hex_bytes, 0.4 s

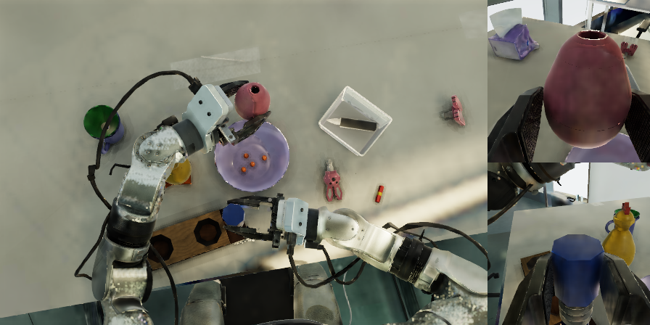R -17 712 72, -99 1 12, 12 1 99, 33. L 15 655 239, 80 23 55, 57 -1 -82, 54. Camera 822, 0 98 22, 100 0 0

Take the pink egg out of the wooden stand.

7FA7FF804800800800FFF800800800800800800D71
